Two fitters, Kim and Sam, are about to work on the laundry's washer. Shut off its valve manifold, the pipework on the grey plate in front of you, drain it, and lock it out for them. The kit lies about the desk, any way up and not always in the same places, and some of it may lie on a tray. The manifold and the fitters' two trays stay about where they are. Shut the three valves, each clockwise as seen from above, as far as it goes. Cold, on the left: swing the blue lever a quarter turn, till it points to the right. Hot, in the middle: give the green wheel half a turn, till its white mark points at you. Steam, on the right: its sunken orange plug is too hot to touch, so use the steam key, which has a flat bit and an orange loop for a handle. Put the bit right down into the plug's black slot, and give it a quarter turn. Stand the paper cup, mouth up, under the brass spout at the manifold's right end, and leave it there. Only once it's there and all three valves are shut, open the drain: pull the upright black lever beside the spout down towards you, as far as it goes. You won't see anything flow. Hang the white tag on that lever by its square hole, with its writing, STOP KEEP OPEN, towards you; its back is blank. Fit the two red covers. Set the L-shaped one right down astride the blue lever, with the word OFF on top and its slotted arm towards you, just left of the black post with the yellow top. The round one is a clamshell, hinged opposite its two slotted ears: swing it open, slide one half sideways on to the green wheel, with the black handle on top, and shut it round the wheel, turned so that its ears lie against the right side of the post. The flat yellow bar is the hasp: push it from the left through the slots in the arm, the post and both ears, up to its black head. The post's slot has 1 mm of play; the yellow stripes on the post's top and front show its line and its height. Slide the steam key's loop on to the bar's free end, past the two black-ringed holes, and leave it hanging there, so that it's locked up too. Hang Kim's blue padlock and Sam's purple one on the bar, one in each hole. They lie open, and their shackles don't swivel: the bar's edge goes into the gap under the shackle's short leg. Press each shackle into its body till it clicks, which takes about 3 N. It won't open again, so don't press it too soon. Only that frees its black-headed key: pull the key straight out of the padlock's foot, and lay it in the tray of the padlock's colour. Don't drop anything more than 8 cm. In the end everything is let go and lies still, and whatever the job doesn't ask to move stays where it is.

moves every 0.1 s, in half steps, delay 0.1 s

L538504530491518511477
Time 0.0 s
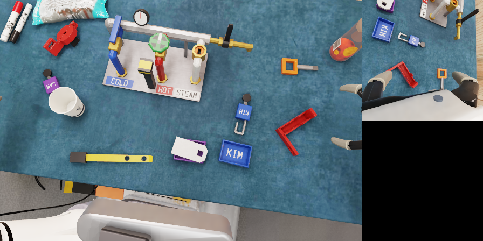C577 R580629285451579537502458591095e602560212 L394636307528583548509448585095e366568239

L575510560481536524477
L591506574479544529492
L587510572479544529500
L587510572479544529500
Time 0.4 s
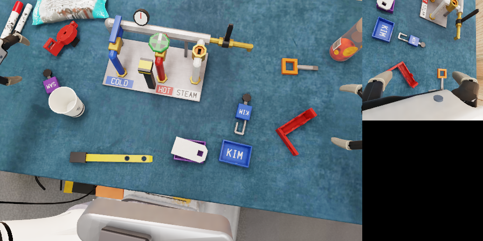C577 R580629285451579537502458591095e602560212 L409638318524592530537462585074e369558251

L587508572479544531500
L585508575479544531500
L587508574479546531500
L587510572480546533500
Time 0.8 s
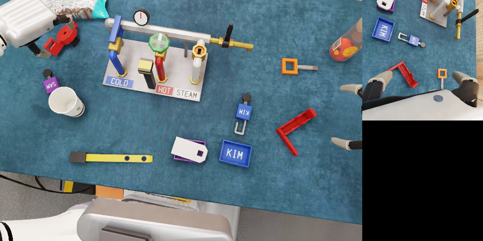C577 R580629285451579537502458591095e602560212 L428640333512599508567486572074e382547268

L589512570482546534500
L553508540492530521500
L517506510501514510500
L493510495
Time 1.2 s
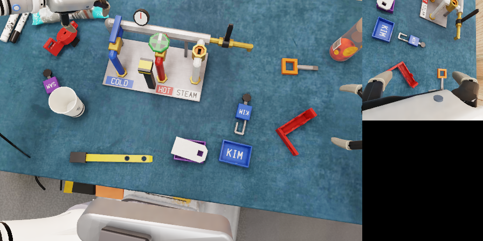C577 R580629285451579537502458591095e602560212 L442641345497600497584504555074e397544281

hold
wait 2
L500520500
L502540500
L504546498
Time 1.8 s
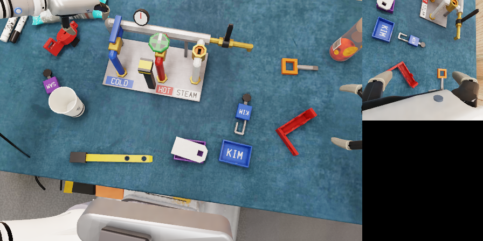C577 R580629285451579537502458591095e602560212 L441644344495600497584506554074e398546282

L508540501
L523520503
L535506504
L542498501
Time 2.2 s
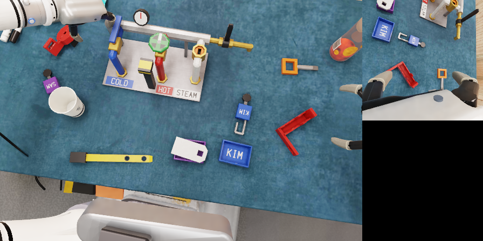C577 R580629285451579537502458591095e602560212 L443651345495600497584506554074e398551284

L547498490
L546498481
L542498477
L531498474
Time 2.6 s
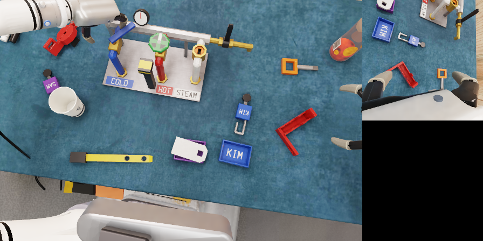C577 R580629285451579537502458591095e602560212 L451651343494600498584506554074e399551284

L523498475
L518500478
L513500486
L509500487
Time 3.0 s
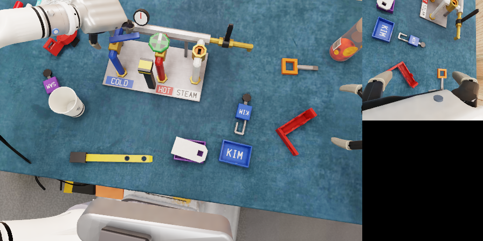C577 R580629285451579537502458591095e602560212 L455651339495600498584506554074e398550283

L506498485
L506500483
L506500483
L506500483
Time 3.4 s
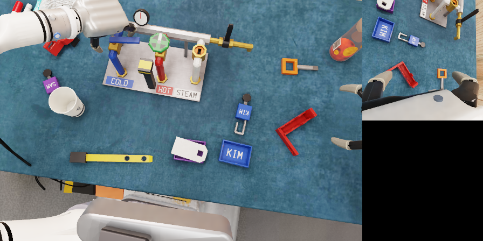C577 R580629285451579537502458591095e602560212 L456651337495600498584506554074e397550283

L504500485
L503500492
L501500494
L501500494
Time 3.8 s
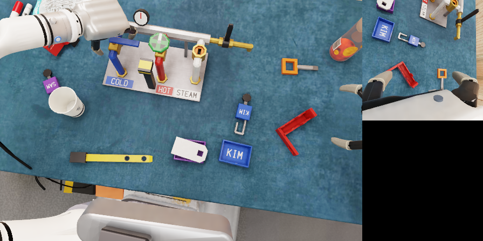C577 R580629285451579537502458591095e602560212 L457650335495600498584505554074e396550282

L501500494
L502500496
L502500496
L502502496
L502502496
L502500496
L502500496
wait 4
L504476504
L509450509500498498500
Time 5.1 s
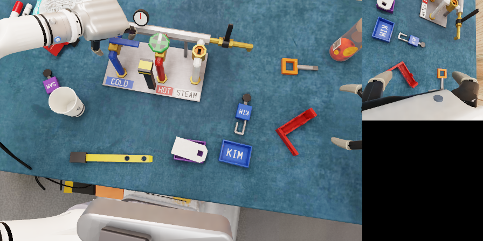C577 R580629285451579537502458591095e602560212 L457650335496600496584506555074e396549282

L543430519505492491500
L570422526506482483500
L589418522503476475500
L587420522503474475500
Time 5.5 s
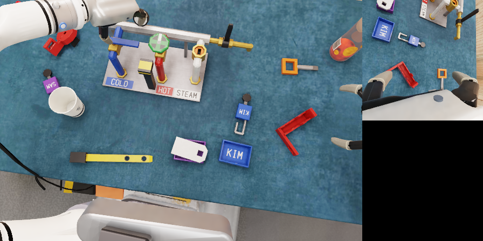C577 R580629285451579537502458591095e602560212 L467636337503600500580498560074e399543281

L587418524505470475500
L586418526507466475500
L569432524509452475500
L552446518511442477500
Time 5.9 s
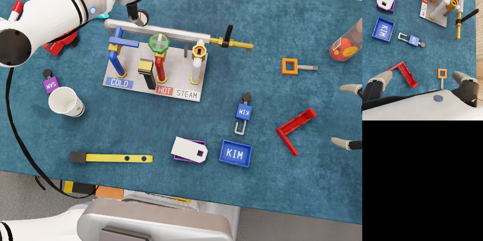C577 R580629285451579537502458591095e602560212 L485620341520598508563481576074e414536284

L526478513506436485500
L512498513501432494500
L513528507487436508500
L520544502476442517500
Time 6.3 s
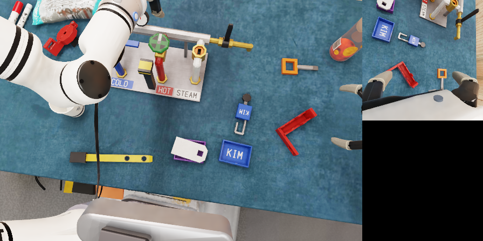C577 R580629285451579537502458591095e602560212 L491616345520596520522476595074e438538286

L505566477471448524500
L484586452469452528500
L462594436473460531500
L454592431479468531500
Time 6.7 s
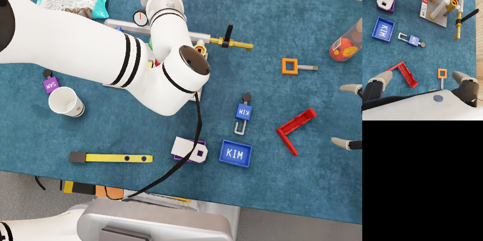C577 R580629285451579537502458591095e602560212 L489630340495600505489494599074e459546282

L471554457488482520500
L494518485496494504500
L502496502
hold
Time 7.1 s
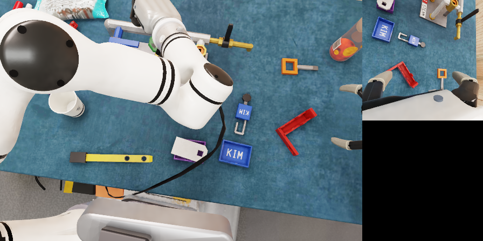C577 R580629285451579537502458591095e602560212 L484639333484599497478500598074e466555280

hold
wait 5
L500510500
L500516500
L498522496
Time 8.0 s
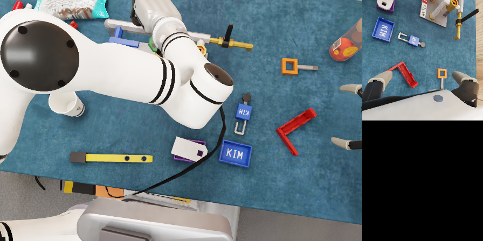C577 R580629285451579537502458591095e602560212 L485639333485599497478499598074e467555280

L498514498
L498512500
L498514500
L496518498
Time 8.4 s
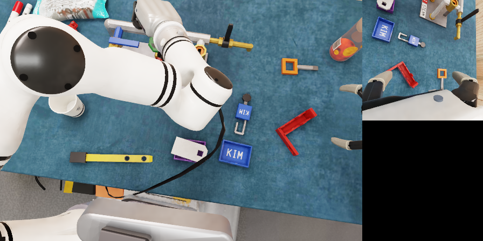C577 R580629285451579537502458591095e602560212 L485642333485599497478499598074e467557280

L498518498
L498512498
L498508498
L496504500
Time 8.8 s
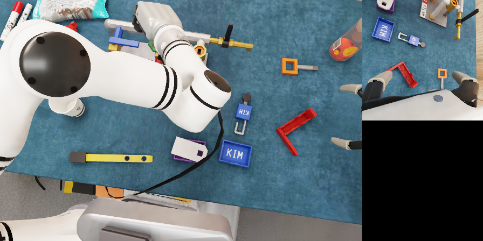C577 R580629285451579537502458591095e602560212 L485644333485599497478500598074e467559279

L498504500
L498504500
L498504498
hold
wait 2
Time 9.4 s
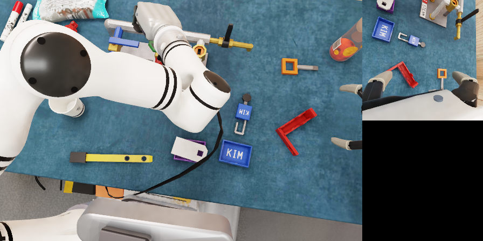C577 R580629285451579537502458591095e602560212 L485644333484599497478500598074e467559280

hold
L500500500498498500462
L500500500498498500462
L502502498500500498486
L502500500500500498485
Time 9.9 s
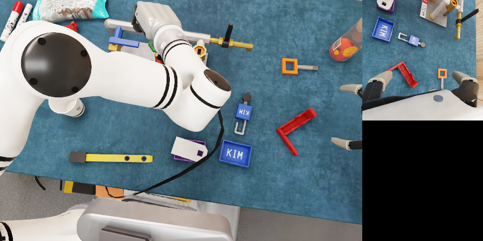C577 R580629285451579537502458591095e602560212 L484644333484599497478500597053e467559280

L502500500500500500485
L502500500498518500490
L502500500500538500490
L502500500500548498490
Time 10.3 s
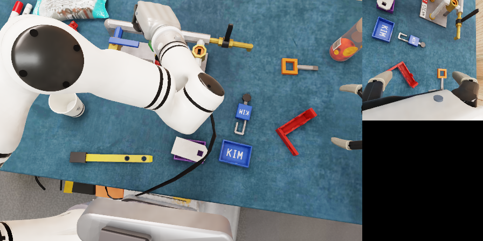C577 R580629285451579537502458591095e602560212 L484644333484599498486500599053e465557281

L502500500500552500490
L502500500498554500490
L502500500498554500490
L502500500500550500490
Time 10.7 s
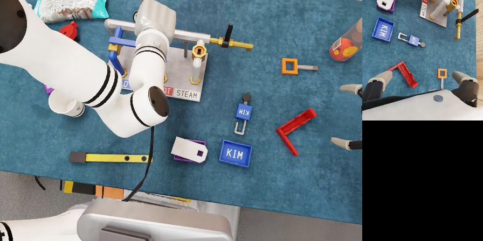C577 R580629285451579537502458591095e602560212 L484644333484599504523500597053e453550286

L502500498500548500490
L502500498500546500490
L502500498500544500490
L502500498500542500490
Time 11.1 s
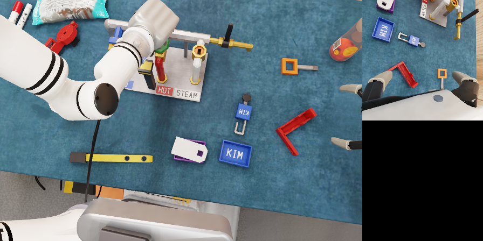C577 R580629285451579537502458591095e602560212 L484644333486599509554500584053e440547289

L502500498498542500490
L502500498498540500490
L502500498500538500490
L502500498500534500490
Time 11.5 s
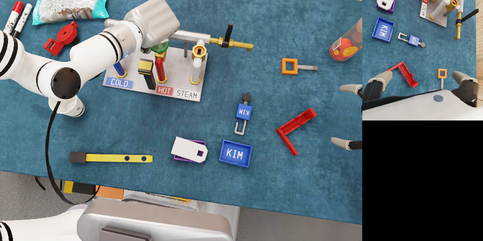C577 R580629285451579537502458591095e602560212 L484644333490599512576500566053e426546290

L502500496500534500490
L502500496502530500490
L502500496502526502490
L502500496500522502490
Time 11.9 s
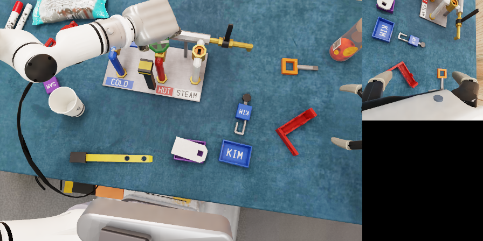C577 R580629285451579537502458591095e602560212 L484644334493599514588500548053e414548289

L502500496500524500490
L502500496502524500490
L502498498504526502490
L502498498502526502490
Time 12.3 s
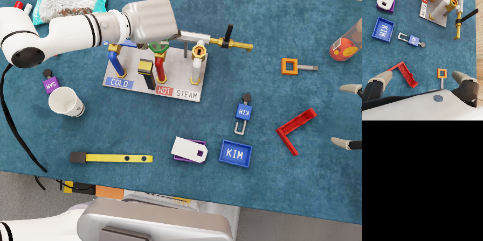C577 R580629285451579537502458591095e602560212 L484645334496599513594499535053e408551288

L502498498506528503490
L504498498506530501490
L504498498504528502490
L504498498504518502490
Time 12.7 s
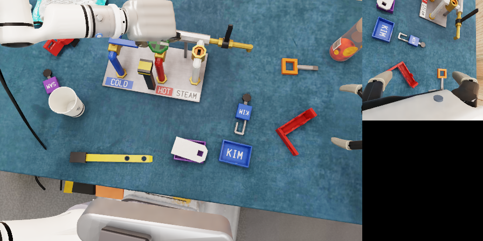C577 R580629285451579537502458591095e602560212 L484645334498599514598500518053e410551289

L502498498502508500490
L502498498
L502498498
L502498498
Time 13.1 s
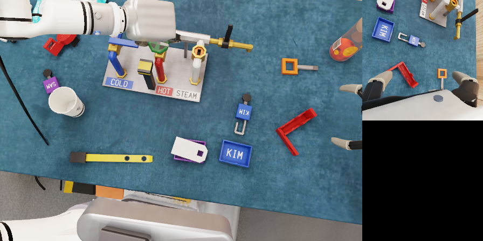C577 R580629285451579537502458591095e602560212 L484645334498599516599500513052e412551289

L502498498
L502498496
L502498498
L502498498
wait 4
L502500498500500500522
L502500498500500500522
L502500498500500500513
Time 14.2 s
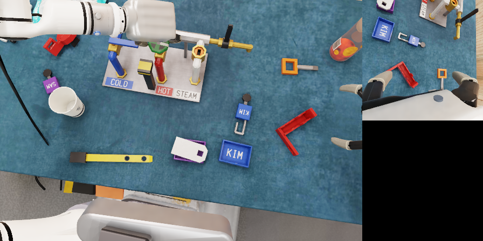C577 R580629285451579537502458591095e602560212 L484645333498599516599500513057e412551289

L498500504500498500506
L498500504
hold
hold
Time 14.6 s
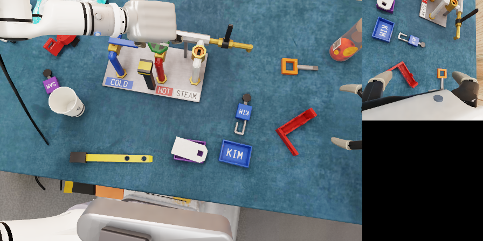C577 R580629285451579537502458591095e602560212 L485644333498599515599500513063e411551289

L498500500500486500500
L498500500500474500500
L500502496496466500500
L498502498496464498500
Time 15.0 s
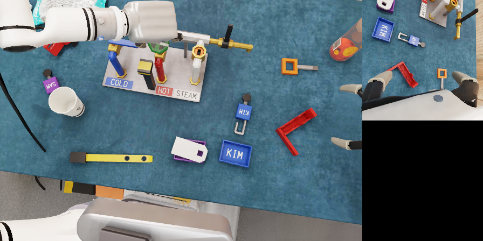C577 R580629285451579537502458591095e602560212 L485644334496598519597500524063e408551288

L505502487489462495500
L501506490489470495500
L498502498496466498500
L494502503498458500500
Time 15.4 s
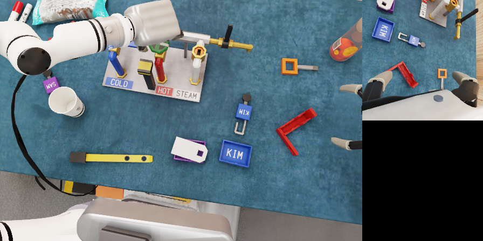C577 R580629285451579537502458591095e602560212 L485644333493599515590500544063e410551288

L502502498498454498500
L500504498498444498500
L500504496498436500500
L499504494498432500500
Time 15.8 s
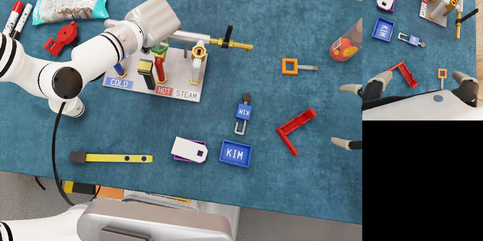C577 R580629285451579537502458591095e602560212 L485644334489599511568499574063e428548290

L501504494500430500500
L499504494500430502500
L501506490498430500500
L501506490498430500500
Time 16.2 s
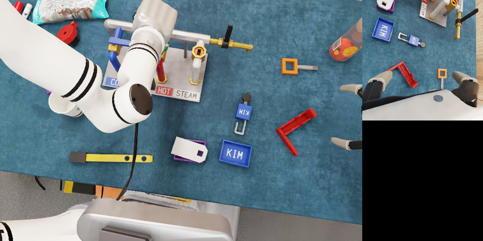C577 R580629285451579537502458591095e602560212 L484644334485599505523499597063e450553288

L501506488496430500500
L503506488498460500500
L503506490498490500500
L498504496
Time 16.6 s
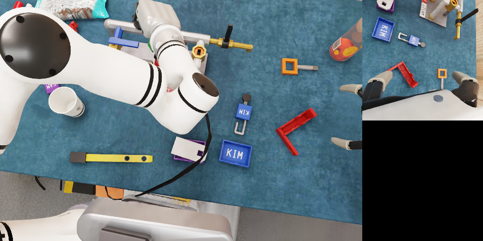C577 R580629285451579537502458591095e602560212 L485644333484599498486500599063e462559283

L500502500
hold
L500502498500500500468
L500502498500500500468
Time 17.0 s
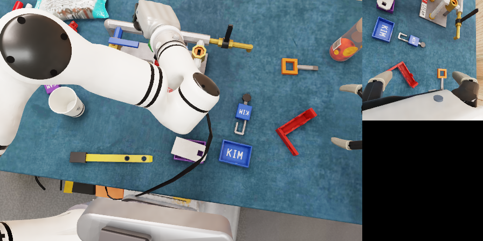C577 R580629285451579537502458591095e602560212 L484644333484599497486500599058e462560283

L500500498500500500485
L500500498500500500485
L500500498500500500485
L500500498500522500490
L500500498500544500490
L500500500500554500490
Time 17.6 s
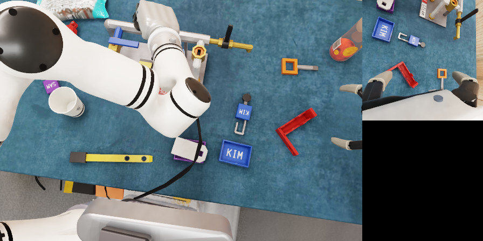C577 R580629285451579537502458591095e602560212 L485644333484599500496500600054e459558285

L500500500500558500490
L500500500500556500490
L500500500498554500490
L500500500498550500490
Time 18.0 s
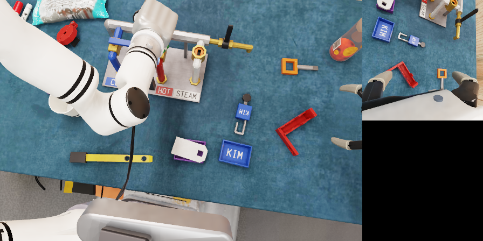C577 R580629285451579537502458591095e602560212 L485644333485599506536500593054e445552289

L500500500500548500490
L500500500500546500490
L500500500500544500490
L500500500500542500490
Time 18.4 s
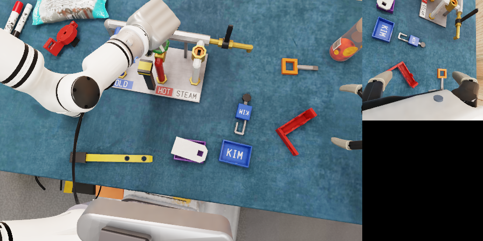C577 R580629285451579537502458591095e602560212 L485644333488599510565500576054e429549291

L500500500500542500490
L500500500500536500490
L500500500500532502490
L500500500500528502490
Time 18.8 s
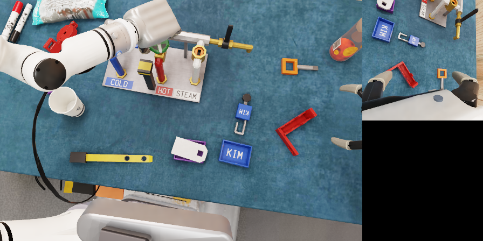C577 R580629285451579537502458591095e602560212 L485644333492599513583500556054e416549290

L500500500502528502490
L500500500502526502490
L500500502502524502490
L500500502502522502490
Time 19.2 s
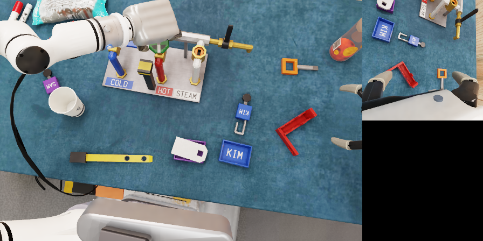C577 R580629285451579537502458591095e602560212 L485644333494599514592500540054e406553288

L500500502502520502490
L500500502504520502490
L500498502508522503490
L500498502506522503490
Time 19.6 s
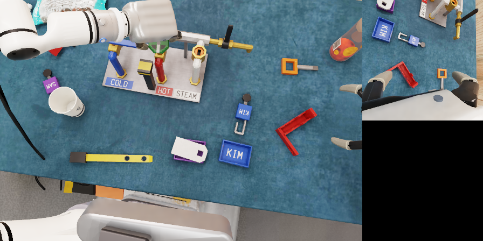C577 R580629285451579537502458591095e602560212 L485644333497599513596499529054e402557286

L500498502504520502490
L500498502504514502490
L500498502504506502490
hold
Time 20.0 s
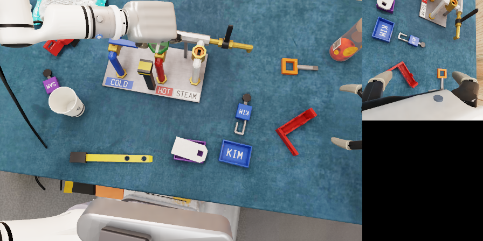C577 R580629285451579537502458591095e602560212 L485644333498599515598500519054e407553288

hold
hold
L500498502500500500519
L500498502500500500519
